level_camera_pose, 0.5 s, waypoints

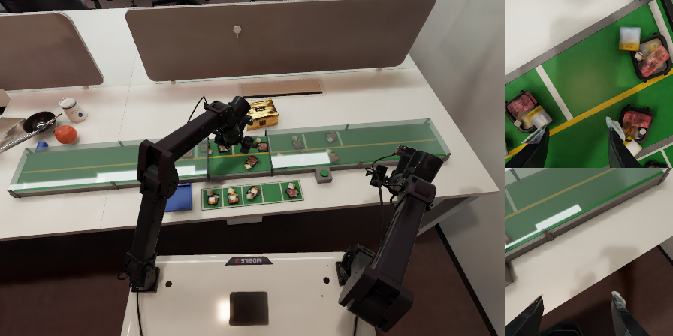R 422 699 404, 27 77 58, 91 0 -41, 57. L -51 789 590, 11 96 24, 92 0 -40, 55. Camera 866, 1 84 54, 100 -1 0
R605675351527577558591500459057 L487697397511596524592500460055

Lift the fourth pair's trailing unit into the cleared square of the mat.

R605675351526577558591500459058 L475699404505597522598500479056
